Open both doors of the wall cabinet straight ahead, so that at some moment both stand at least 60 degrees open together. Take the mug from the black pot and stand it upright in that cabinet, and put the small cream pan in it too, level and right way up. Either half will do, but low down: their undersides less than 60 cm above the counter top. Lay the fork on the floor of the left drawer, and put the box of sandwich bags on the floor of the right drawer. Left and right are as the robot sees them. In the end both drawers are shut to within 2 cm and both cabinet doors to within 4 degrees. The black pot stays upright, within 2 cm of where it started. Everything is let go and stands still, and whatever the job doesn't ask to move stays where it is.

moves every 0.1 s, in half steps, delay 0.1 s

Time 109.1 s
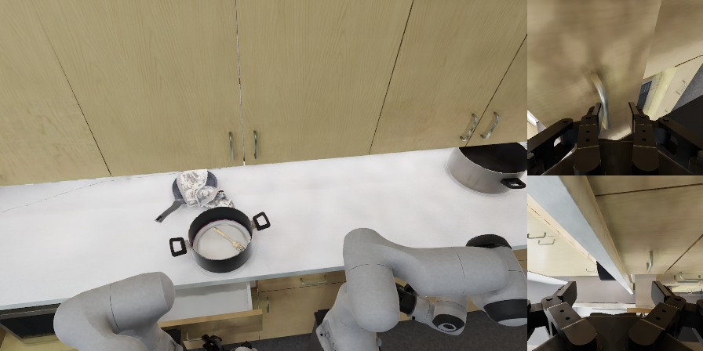C545 R601801398409485539484599500085e647694349 L450818355433537564505589455030e455697258

L495492495
L495492495
L496492497
L519482482
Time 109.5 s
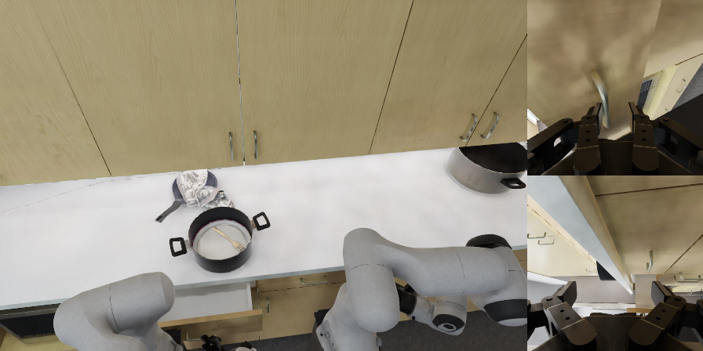C545 R601801398409485539484599500085e647694349 L449818355432536564505589455030e455697257

L539472465
L554444463501492490495
L563422466505484480495
L552396489507472467495e496402499
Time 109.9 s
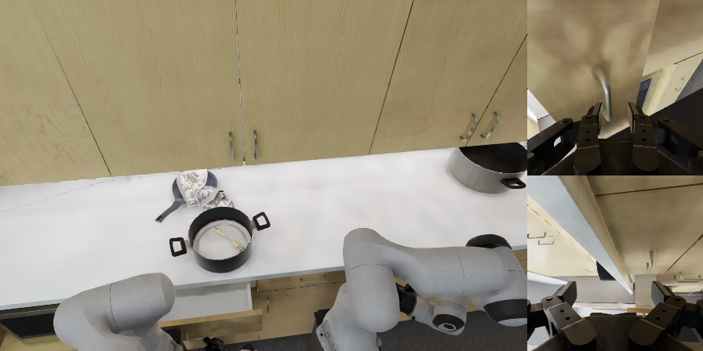C545 R601801399409485539484599500085e647694349 L453815351432537563507589455028e454694257

L535378509510462459500e495384503
L517368525510456453500
L506366529511452451500
L501368524511452449500
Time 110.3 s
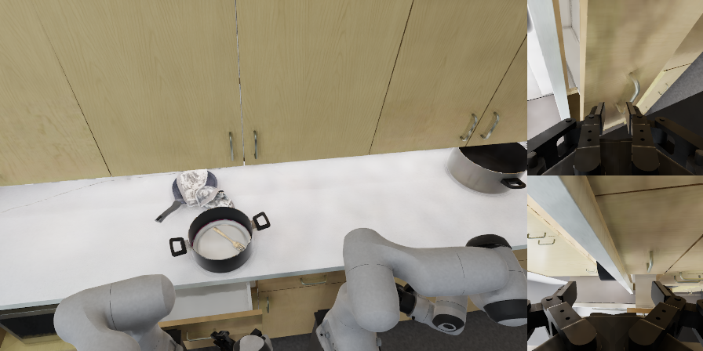C545 R601801399409485539484599500085e647694349 L461800353430548554530587462025e453682256

L501372522511452449500
L503374521509452449500
L504378519509452449500
L503382521509452449500e443390520
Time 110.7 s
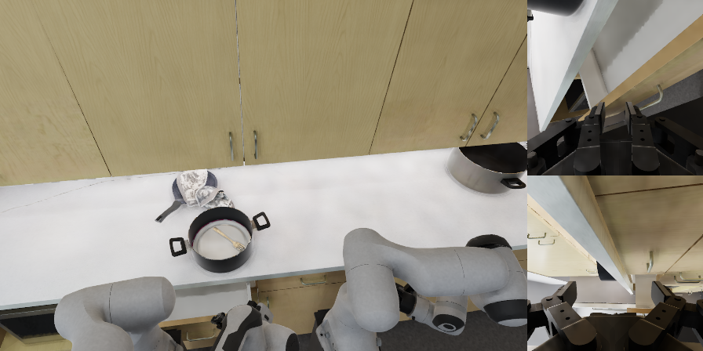C545 R601801399409485539484599500085e647694349 L464781358433562541558578476025e449666258

L501386520509452449500e433406517
L502392529511452451500
L503400537513452451500
L507414553514450454500
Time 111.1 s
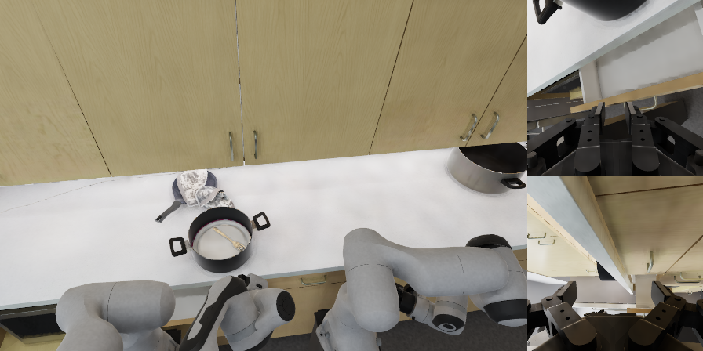C545 R601801399409485539484599500085e647694349 L466763363443576531579561494025e442655260

L509424568514448456500
L512440592518446458500
L515450613522444461500e584512524
L517466644525444465500e627522544
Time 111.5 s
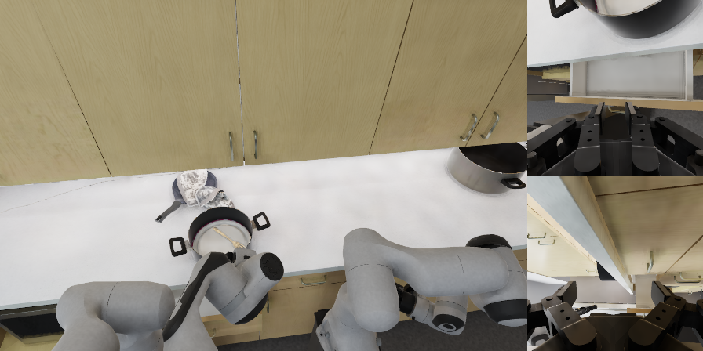C545 R601801399409485539484599500085e647694349 L468752371456587522590541517025e441650263

L516478666528444470500
L519492682530444476500
L523504687529446480500
L523518687528448484500
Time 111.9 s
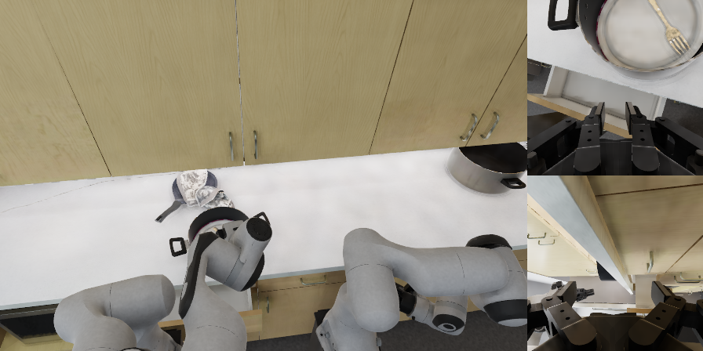C545 R601801399409485539484599500085e647694349 L471750391467592521587522544025e459650272

L523526685526448483500
L523530683526450483500
L521530683526450485500
L514520635521464493500
